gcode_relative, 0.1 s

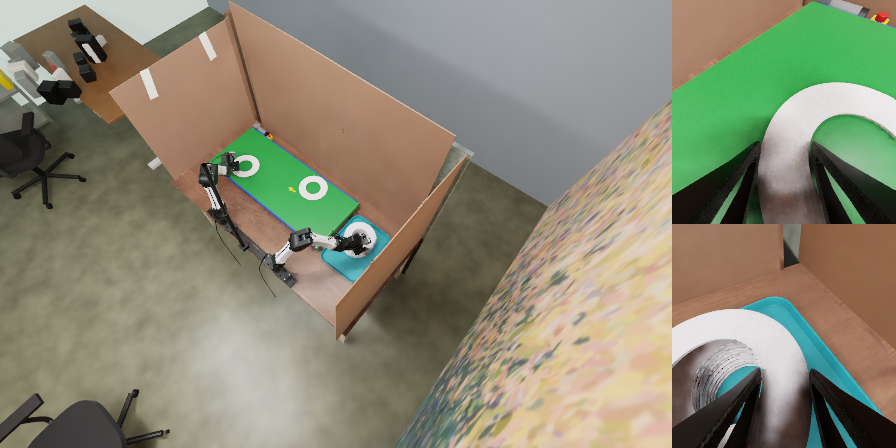R 460 -578 92, 68 -36 -64, -48 -88 -1, 49. L 342 527 72, 58 47 -67, 63 -77 1, 51. Camera -278 -984 2001, 34 30 -89, 66 -75 0

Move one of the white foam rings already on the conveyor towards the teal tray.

T1 G91 G1 X0.5 Y1.5 Z2.2 A0.0 B0.0 C0.0 S44.7
T2 G91 G1 X0.5 Y0.2 Z6.2 A0.3 B-0.4 C0.0 S46.6
